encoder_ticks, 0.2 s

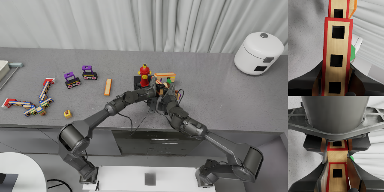R joints 53 74 -62 -61 44 -5, 327 -83 193, 88 16 -45, 47 -10 88, 31. L joints -40 93 -75 -56 16 -47, 358 -71 179, 55 -75 -38, 46 -11 88, 31. Camera -145 11 870, 55 1 -83, 3 -100 0
2649,2895,1343,1355,2553,1994,31,1591,3103,1190,1405,2225,1515,31

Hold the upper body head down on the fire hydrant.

2648,2898,1347,1350,2548,2002,0,1588,3096,1194,1415,2218,1509,0
